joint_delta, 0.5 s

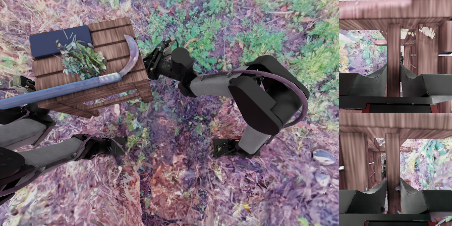R joints 44 121 61 56 -24 87, 322 140 133, 38 93 -5, 1 -5 -100, 28. L joints 58 77 15 43 81 -66, 247 383 153, 92 -39 -5, 1 -10 99, 27. Camera 58 0 547, 18 1 -98, 1 -100 -1

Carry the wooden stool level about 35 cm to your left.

R500525483536523515472 L506574453561510522473
